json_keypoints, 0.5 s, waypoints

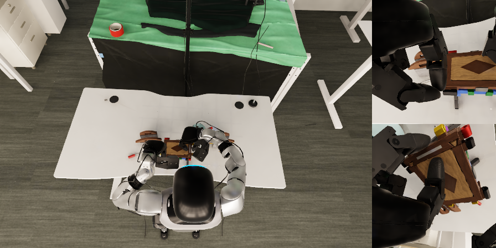R 295 -6 131, -13 0 -99, 6 100 -1, 20, tips 3 66 131, 3 92 124, -44 44 62. L 228 123 175, -12 -4 -99, -93 35 10, 0, tips 19 -79 125, 19 -80 127, -33 -36 59. Camera -133 37 1129, 50 -3 -87, -1 -100 2
{"right": {"points": [311.0, -5.7, 250.3, 294.1, -25.9, 131.5, 296.4, 14.3, 131.2], "thumb": [3.1, 65.7, 130.8], "index": [3.2, 92.5, 123.5], "middle": [-43.6, 44.5, 62.1]}, "left": {"points": [242.0, 128.1, 293.8, 218.2, 126.6, 175.7, 236.9, 119.6, 173.8], "thumb": [18.8, -79.1, 124.6], "index": [18.7, -80.3, 126.8], "middle": [-32.8, -36.5, 59.0]}}

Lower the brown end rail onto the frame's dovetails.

{"right": {"points": [311.3, -5.7, 268.1, 294.1, -29.0, 149.5, 296.8, 16.4, 148.9], "thumb": [3.1, 65.6, 130.9], "index": [2.4, 95.8, 124.7]}, "left": {"points": [242.1, 128.2, 293.8, 218.3, 126.6, 175.8, 237.0, 119.6, 173.8], "thumb": [18.8, -79.5, 124.3], "index": [18.6, -80.7, 127.0]}}
